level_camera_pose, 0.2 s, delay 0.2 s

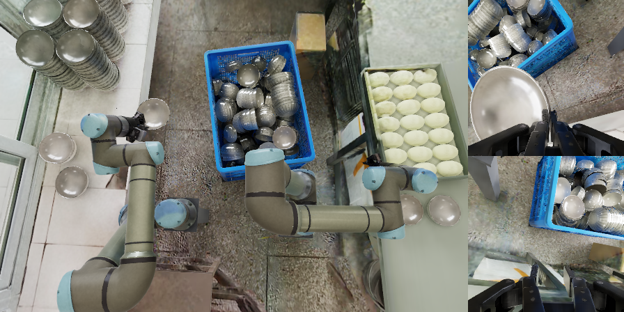R 532 1112 209, -9 94 33, -25 -34 91, 36. L -402 1052 372, 16 94 30, -41 34 -84, 4. Camera 1343, -2 97 23, 100 2 0
R633778302491594533475466591036 L400763343516594530459534416004

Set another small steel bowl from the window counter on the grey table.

R614770318479594527442466574036 L432764354525594523431534436000
